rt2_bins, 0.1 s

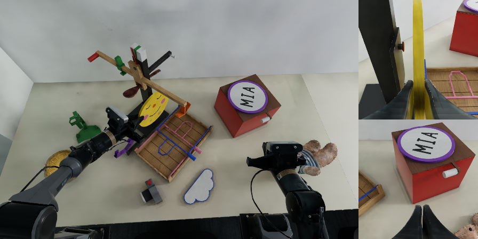R 220 -303 277, 84 -5 -54, -6 -100 1, 0. L 384 113 220, 68 -64 -35, -69 -73 0, 9. Camera -3 4 895, 48 -5 -88, -7 -100 2

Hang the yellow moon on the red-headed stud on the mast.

0 128 128 128 128 128 128 255 129 129 128 128 128 128 255
